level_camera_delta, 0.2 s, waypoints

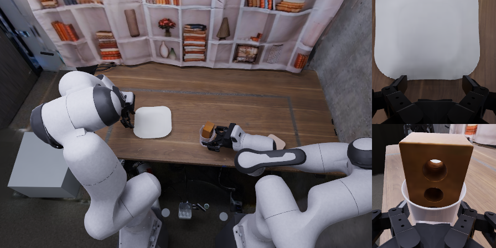R 113 999 569, -82 41 40, 43 0 90, 67. L -279 1029 686, 29 96 1, 5 0 -100, 85. Camera 1094, 1 84 54, 100 -1 0

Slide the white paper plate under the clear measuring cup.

R500500500500500500460 L486510503500499504501
